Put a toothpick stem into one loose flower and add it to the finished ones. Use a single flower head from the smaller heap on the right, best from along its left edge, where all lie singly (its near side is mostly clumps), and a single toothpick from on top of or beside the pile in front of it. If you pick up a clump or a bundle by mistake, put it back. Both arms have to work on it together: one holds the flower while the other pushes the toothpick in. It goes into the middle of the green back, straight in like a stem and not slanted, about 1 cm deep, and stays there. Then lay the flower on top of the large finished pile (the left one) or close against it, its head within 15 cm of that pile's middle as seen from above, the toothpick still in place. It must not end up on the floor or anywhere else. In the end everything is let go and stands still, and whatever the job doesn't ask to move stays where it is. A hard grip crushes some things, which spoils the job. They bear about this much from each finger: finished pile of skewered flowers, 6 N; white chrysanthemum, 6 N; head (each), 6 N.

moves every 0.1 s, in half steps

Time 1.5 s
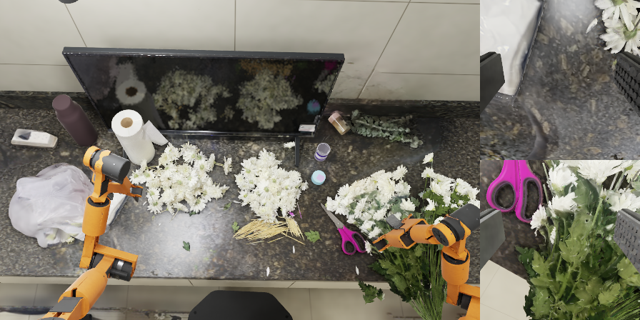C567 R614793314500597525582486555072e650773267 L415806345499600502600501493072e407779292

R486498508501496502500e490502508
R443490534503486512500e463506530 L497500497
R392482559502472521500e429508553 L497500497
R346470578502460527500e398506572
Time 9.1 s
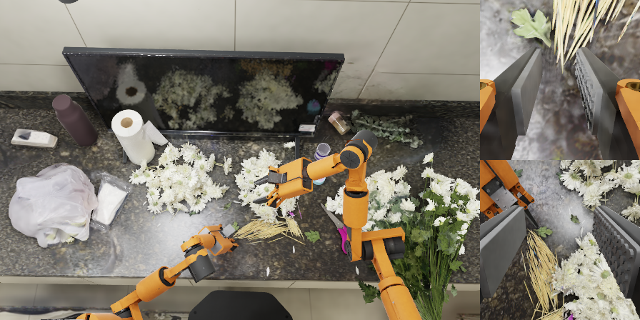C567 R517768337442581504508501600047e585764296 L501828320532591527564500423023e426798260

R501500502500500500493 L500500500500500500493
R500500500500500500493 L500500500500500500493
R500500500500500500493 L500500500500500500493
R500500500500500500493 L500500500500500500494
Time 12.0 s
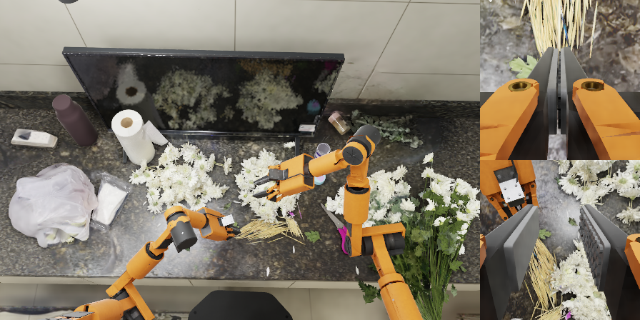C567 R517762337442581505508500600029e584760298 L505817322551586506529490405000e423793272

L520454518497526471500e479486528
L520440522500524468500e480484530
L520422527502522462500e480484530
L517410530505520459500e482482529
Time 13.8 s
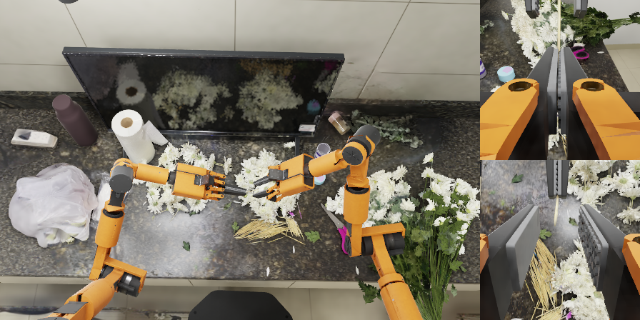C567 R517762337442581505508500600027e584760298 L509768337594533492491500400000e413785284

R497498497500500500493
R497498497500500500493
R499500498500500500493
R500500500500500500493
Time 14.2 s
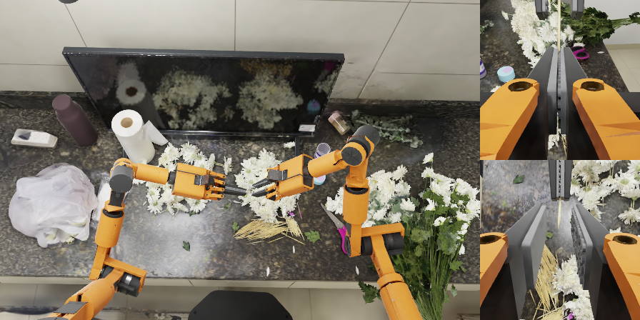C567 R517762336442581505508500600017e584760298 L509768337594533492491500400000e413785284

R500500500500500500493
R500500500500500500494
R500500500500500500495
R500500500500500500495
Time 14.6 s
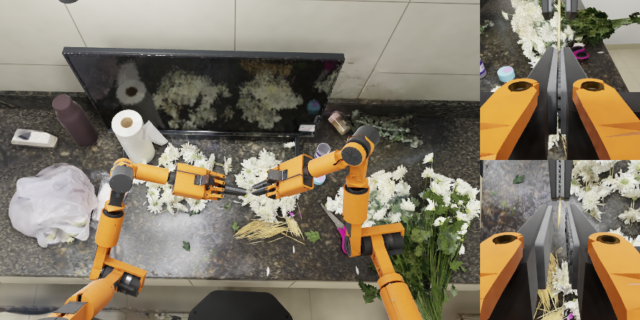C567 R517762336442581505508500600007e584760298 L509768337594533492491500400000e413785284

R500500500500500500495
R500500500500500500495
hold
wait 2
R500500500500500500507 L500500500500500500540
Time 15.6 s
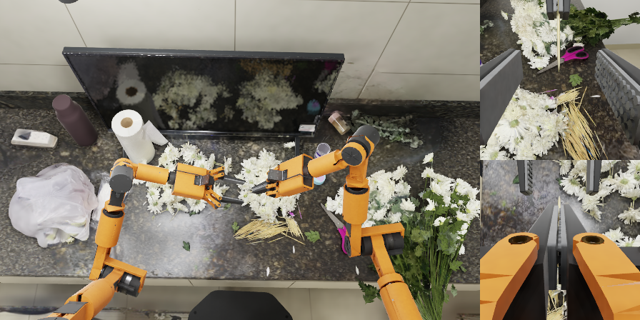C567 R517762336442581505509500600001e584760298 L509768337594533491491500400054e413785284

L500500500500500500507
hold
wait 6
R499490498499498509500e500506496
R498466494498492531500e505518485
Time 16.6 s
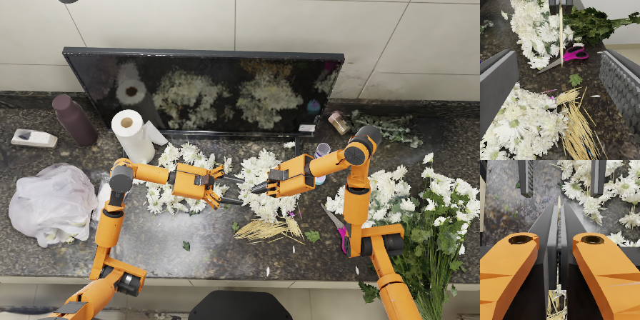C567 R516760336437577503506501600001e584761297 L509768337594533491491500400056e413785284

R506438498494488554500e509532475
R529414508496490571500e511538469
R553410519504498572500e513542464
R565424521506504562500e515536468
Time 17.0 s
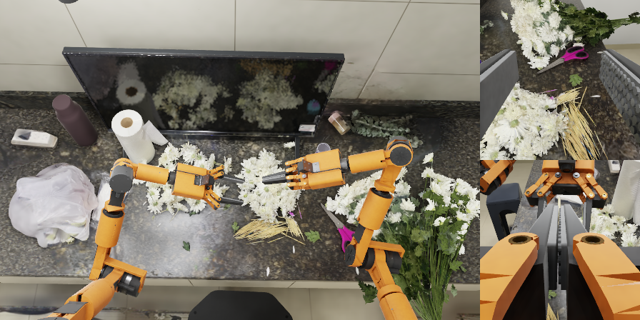C567 R523743338408539499500501600001e586768292 L509768337594533491491500400056e413785284

R551452514504504542500e509524479
R522484506502502514500e503510492
R503498503
hold
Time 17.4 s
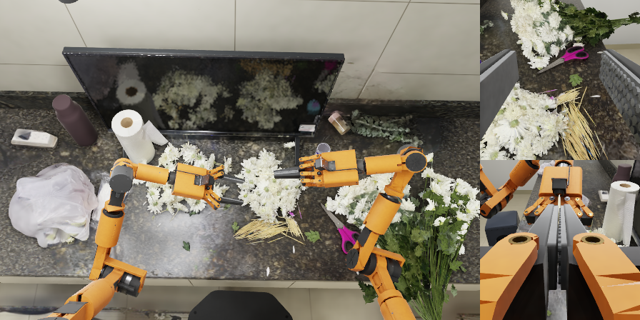C567 R528739339404527501501500600001e587771289 L509768337594533491491500400056e413785285

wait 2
L505504502499500503500e502498504
L517516510499502507500e505488517
L532530519498506512500e507478534
L544546523497508519500e513466547
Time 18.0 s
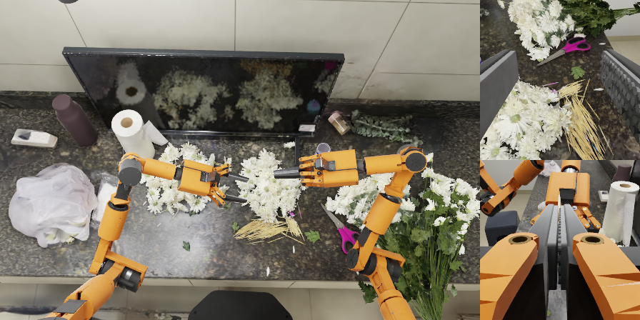C567 R528739339404527501501500600001e587771289 L513774341591540489489498401056e414781290

L546564529498508527500e514456555
L544578534500508532500e517444562
L534588542503508538500e520436565
L516598545504508542500e522430564
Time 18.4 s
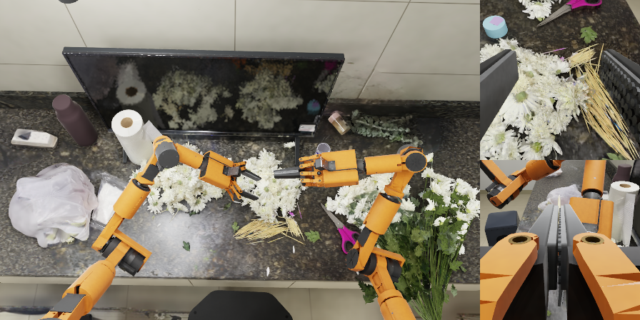C567 R528739339404527501501500600001e587771289 L521792348577562483484494402056e418769303

L495596556507506545500e521424563
L474590563510502546500e520424554
L456580568514500544500e519428546
L446564568514500540500e518434538
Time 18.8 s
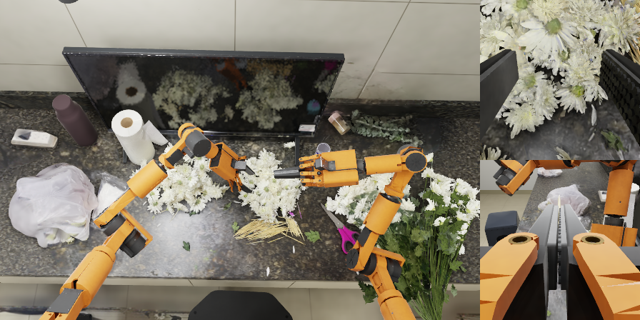C567 R528739339404527501501500600001e587771289 L515811361552585488484496401056e422755313

L442546565512498534500e515442531
L452528552511498526500e511458521
L470514532508500514500e506476510
L489504511e502492504
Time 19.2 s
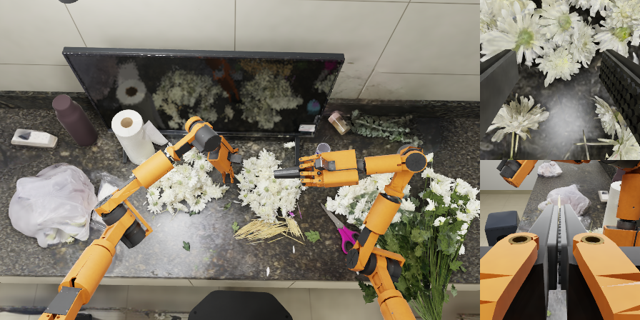C567 R528739339404527501501500600001e587771289 L507817370538592494485500401056e424746318

hold
hold
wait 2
L496510502502500514500
L492522501503500529500
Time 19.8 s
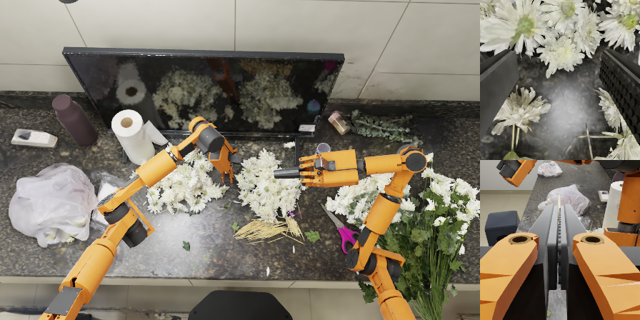C567 R528739339404527501501500600001e587771289 L505819371531595495485500401056e427745318

L496522500505500533494
L494522500506500530494
L496518502505502524493e566490488
L496520502504500520500e567494484
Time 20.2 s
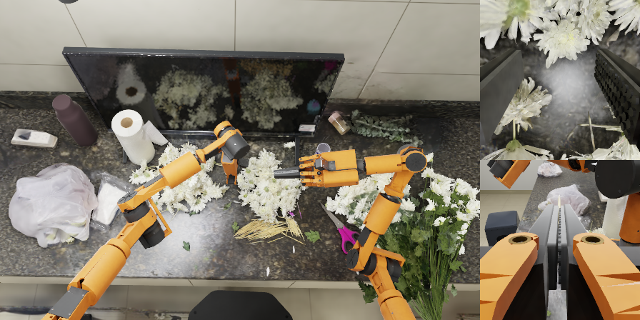C567 R528739339404527501501500600001e587771289 L504823372510599499485501401050e441740317

L499522498502500514500
L502518499501500508500
L503518501
L504516500
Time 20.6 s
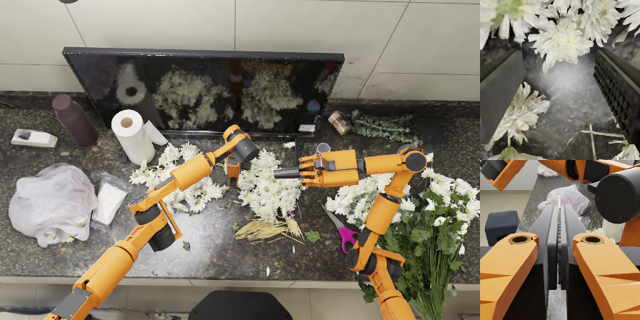C567 R528739339404527501501500600001e587771289 L504827371505600500485500401049e447739316

L508512499
L510510498e524502490
L512506497e524502490
L514504497
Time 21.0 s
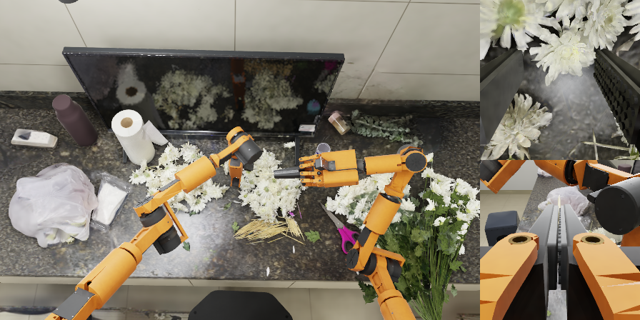C567 R528739339404527501501500600001e587771289 L506829371504600500485501401049e450739314

L508500499500500500479
L502498499500500500479
L500500500500500500487
hold
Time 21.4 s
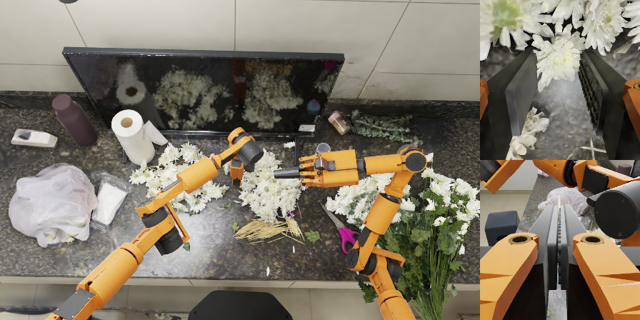C567 R528739339404527501501500600001e587771289 L506829371504600500485500401028e451739314

hold
hold
L498490501
L496478500
L494474500498500496500
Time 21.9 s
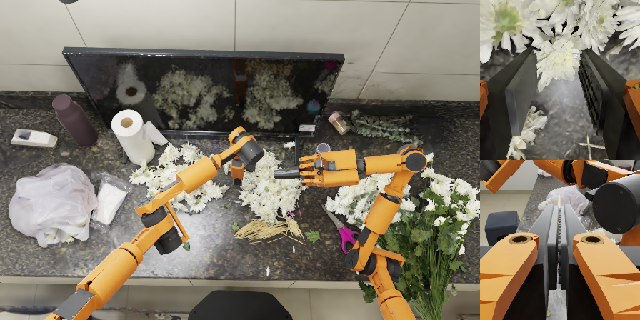C567 R528739339404527501501500600001e587771289 L507827370505600499484500401028e449740314

L494476502498500490500
L493476503497500482500
L492476501496500476500
L494476500497500471500
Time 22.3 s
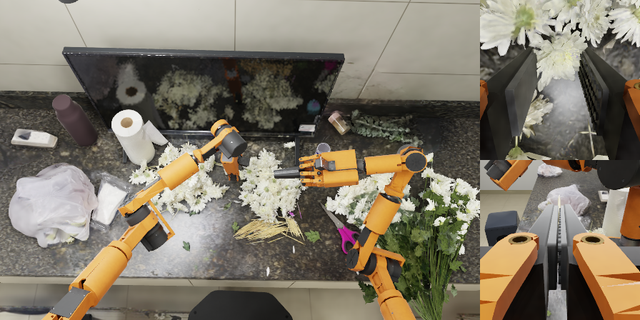C567 R528739339404527501501500600001e587771289 L506820371520598498484501401028e438744316

L494478500493500468500
L494476500493500466500
L494476500495498466500
L494476500495498466500e431528489
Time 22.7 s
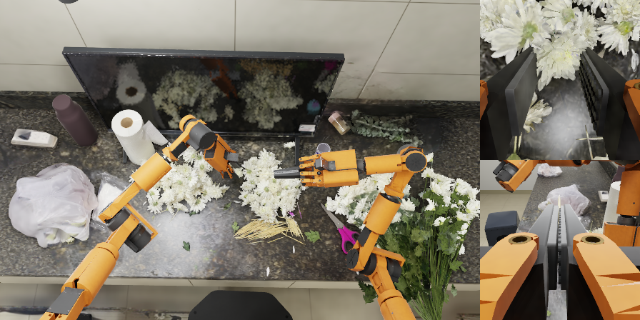C567 R528739339404527501501500600001e587771289 L505815371544589493484500401028e424752315

L494476500494500464500e439524488
L494486502496500480500
hold
hold
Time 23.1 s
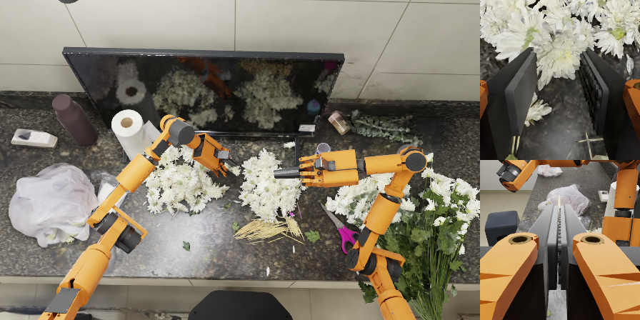C567 R528739339404527501501500600001e587771289 L503813371555583491485500401028e417755314

hold
hold
L508490493498500494500e496506495
L531460475493500477500e489518489
L551420455487502458500e484530481
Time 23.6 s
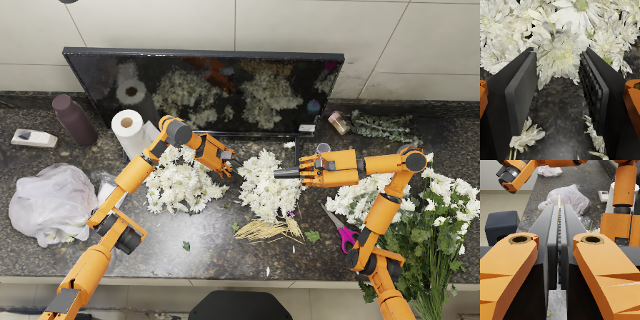C567 R528739339404527501501500600001e587771289 L510805367565575488484498401028e416757312

L555378445483504442500e480538473
L538344445484504433500e476542469
L515320453487502432500e477544464
L487318458492502434500e478544462
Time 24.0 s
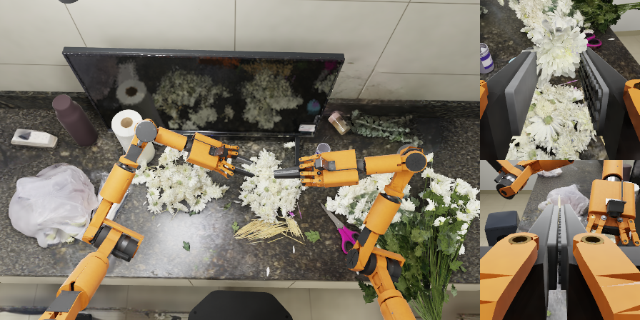C567 R528739339404527501501500600001e587771289 L516771356592533480480497402028e411765306

L466338464497502441500e479538465
L460376471499502455500e484528472
L471426482500502474500e491518482
L488472492500500489500e497506493
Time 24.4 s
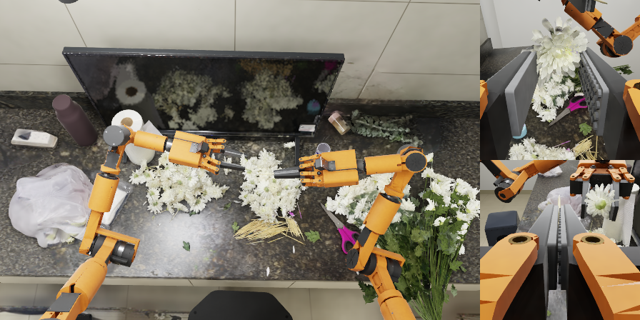C567 R528739339404527501501500600001e587771289 L509748352598506479479502402028e409771301

L497496499
hold
hold
hold
L504494488501500502500e498504496
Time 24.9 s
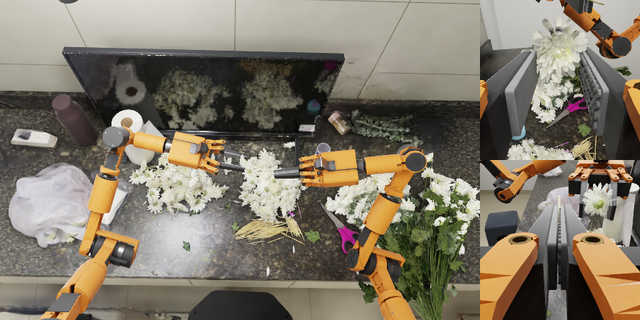C567 R528739339404527501501500600001e587771289 L509747351598506479479502402028e408772299

L512480456500500504500e495518483
L517468430500498504500e492530471
L514472438e493526473
L504490472e497512488
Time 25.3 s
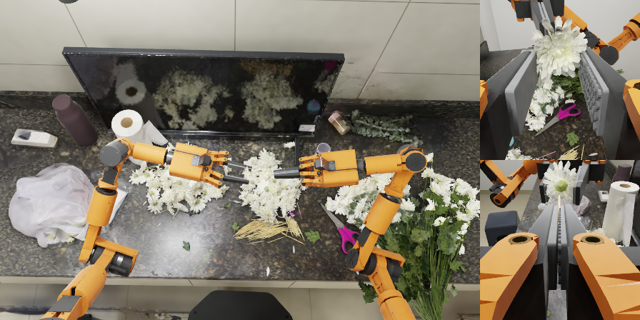C567 R528739339404527501501500600001e587771289 L512741339598507480479503402028e407776295

L501500497
hold
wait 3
R497500499
R496500500
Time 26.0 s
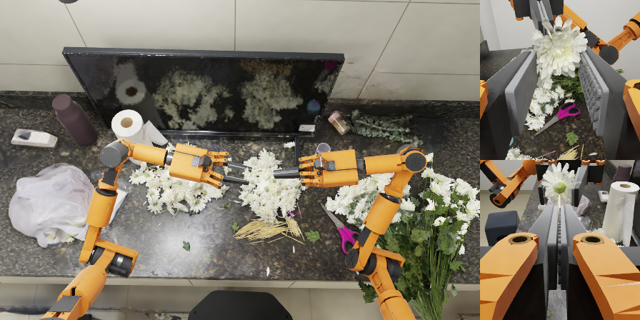C567 R528739339404527501501500600001e587771289 L512742339598508480480503402028e407776295

R496500500
hold
R498500501
R496500500
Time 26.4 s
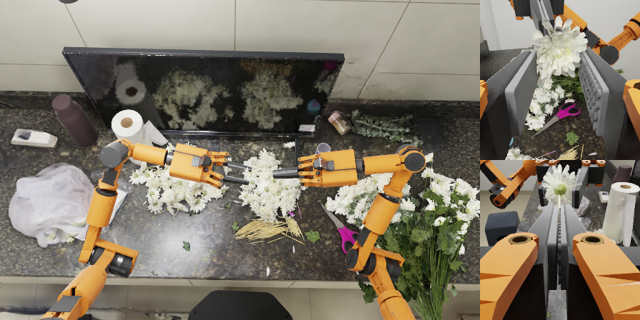C567 R527739339404527501501500600001e587771289 L512742339598508480480503402028e407776295

R496498500
R496498500e510504498
Re512504497
hold
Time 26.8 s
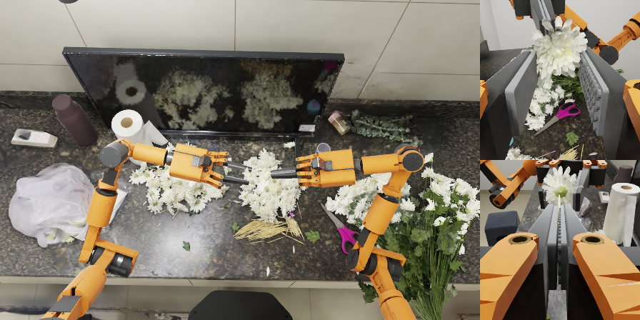C567 R526739339404527501501500600001e588771289 L512742339598508480480503402028e407776295

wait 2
R496502502
R492502501
R492500501
R492500501
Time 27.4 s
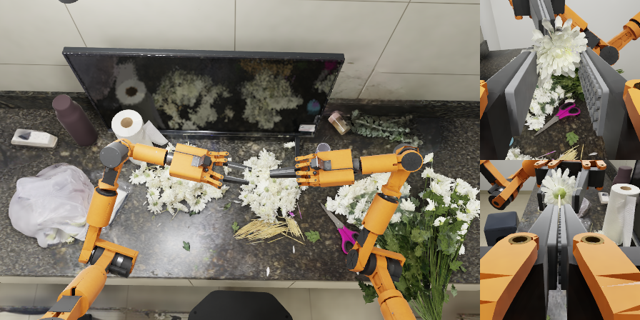C567 R525738339404527501501500600001e587771289 L512742339598508480480503402028e407776295

R492500501
R491502499
R493502499
R494500500
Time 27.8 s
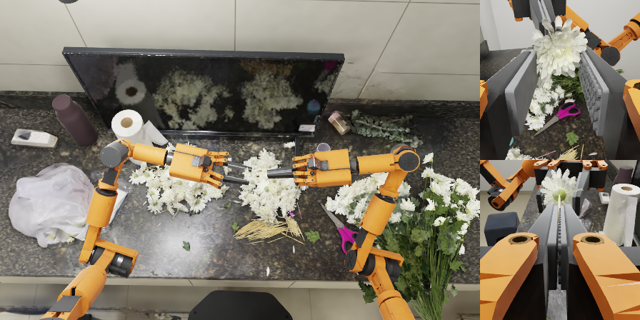C567 R524739339404527501501500600001e587772289 L512742339598508480480503402028e407776295

R494500502e510504498
R496500500e512506497
R496502500
R496502500
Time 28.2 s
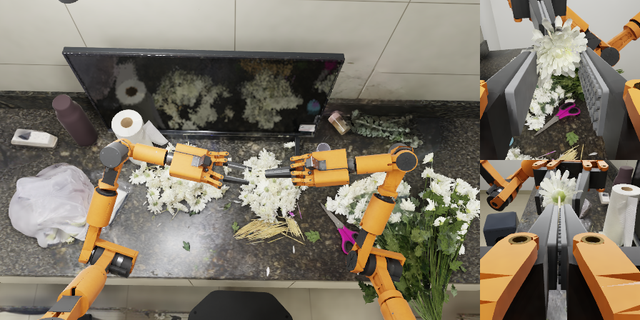C567 R523739339404527501501500600001e588772288 L512742339598508480480503402028e407776295

R496500500
R496500500
R496500500
R496500502
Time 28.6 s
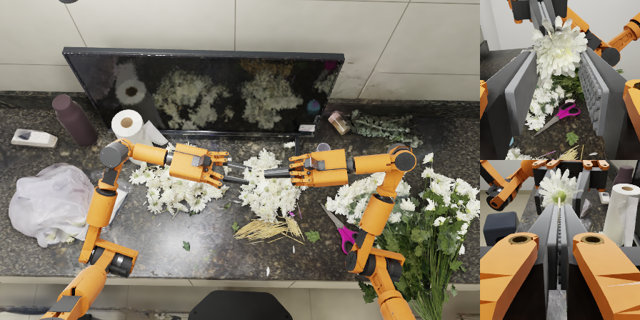C567 R522739339404527501501500600001e587772288 L512742339598507480480503402028e407776295

R496500500
R496500500
R494500500
Re510504498
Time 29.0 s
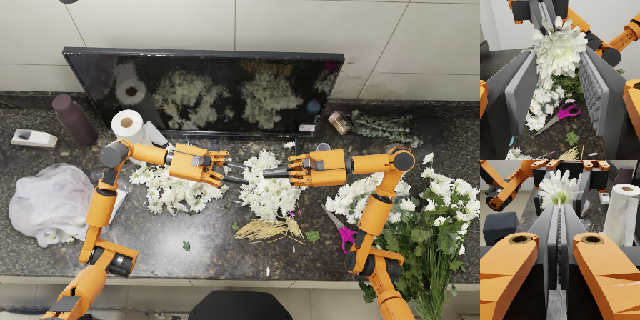C567 R521739340404527501501500600001e587772288 L511742340598508480480503402028e407776295

Re513504499
hold
hold
hold
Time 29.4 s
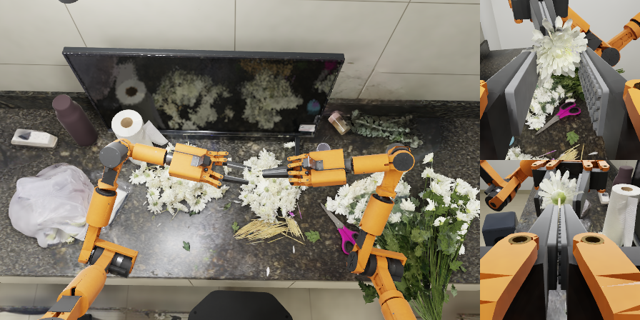C567 R521739340404527501501500600001e588773288 L511742340598508480480503402028e407776295

L500500500500500500532
L500500500500500500532
L500500500500500500522
L500500500500500500505
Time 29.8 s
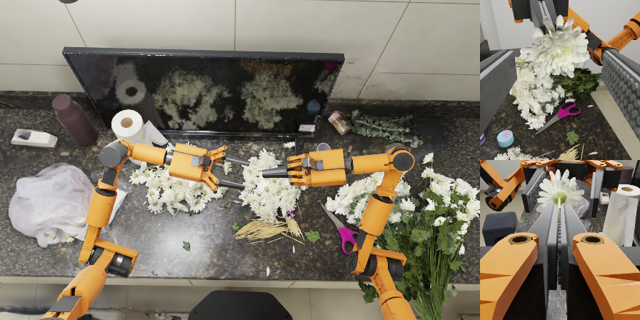C567 R521739340404527501501500600001e588773288 L511742340598508480480503402058e406776295

hold
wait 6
L458496508e475494502
L367476524496500502500e421474507
L303450526498500501500e383456509
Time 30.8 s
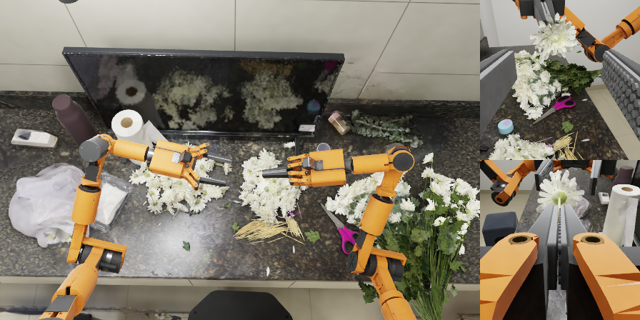C567 R521739340404527501501500600001e588773288 L493740342598508479479500402059e398774296

L337448515504498498500e404460503
L428476504e459482500
L487496501
hold
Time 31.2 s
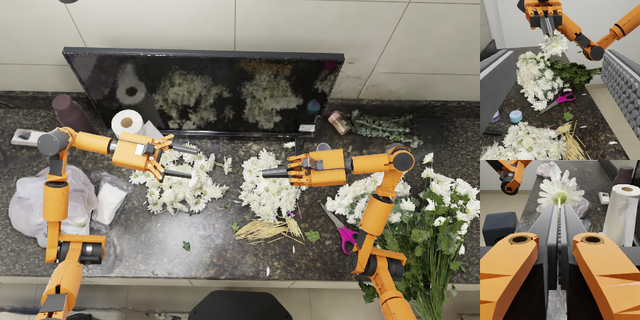C567 R521739340404527501501500600001e588772288 L478734344598508481481502402059e387769296

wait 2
R486512508495502498500e496500502
R447544530483506485500e487494505
R403590553470514469500e473484513
R376636568467522455500e463478515
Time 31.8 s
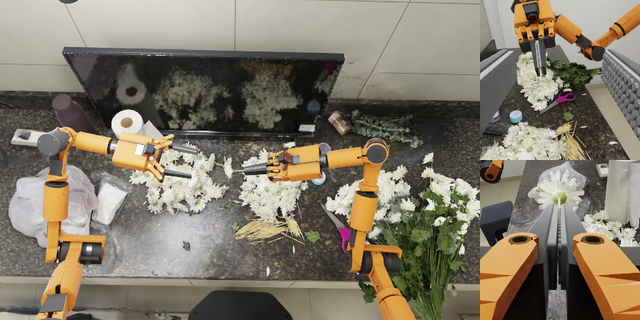C567 R506754348409542503511516598001e584771289 L478734344598508481481502402059e387769296

R384674571473528444500e459476517
R411700573482532436500e459474515
R451698576495532435500e461472516
R491672573505530439500e469476513
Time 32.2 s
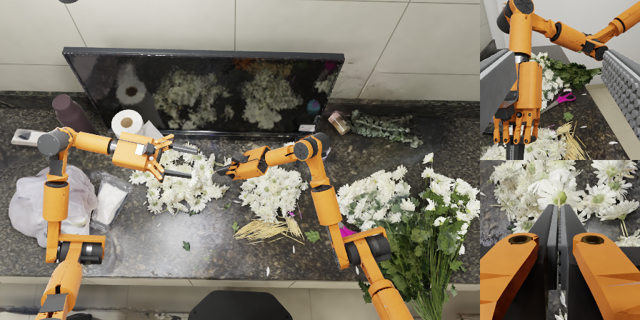C567 R491795364441579516542514590001e576766292 L478734344598508481481502402059e387769296

R513624564513524452500e476480510
R516568539512512471500e486490503
R508522514504504490500e494496500
R502504504
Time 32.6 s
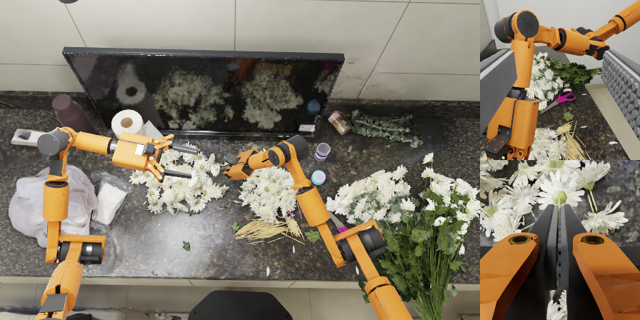C567 R493808371457587525551500586001e573763294 L478734344598508481481502402059e387769296

hold
hold
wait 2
R500510500
R500522500
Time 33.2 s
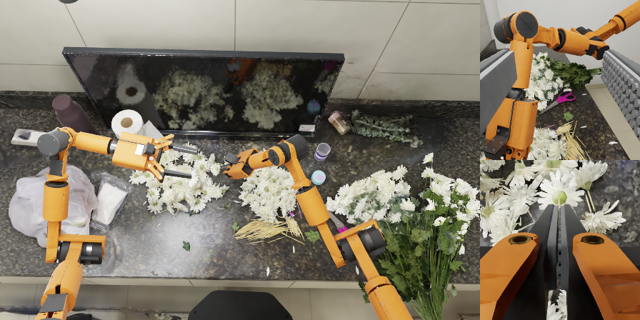C567 R493809371457587525551500586001e573763294 L478734344598508481481502402059e387769296

R500524500
R502524499
R500524500
R499524498
